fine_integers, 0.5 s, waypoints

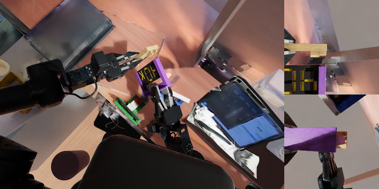R 324 19 180, 76 58 29, -64 59 49, 34. L 398 129 188, 68 -69 -26, -73 -67 -14, 13. Camera 154 28 853, 19 6 -98, 31 -95 0
32410,1931,17996,-713,13429,10172,3375,39847,12883,18795,19837,-10041,16226,1311

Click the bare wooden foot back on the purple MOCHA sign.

32408,1942,17984,-717,13423,10179,0,38769,12142,18827,19802,-10045,16242,0
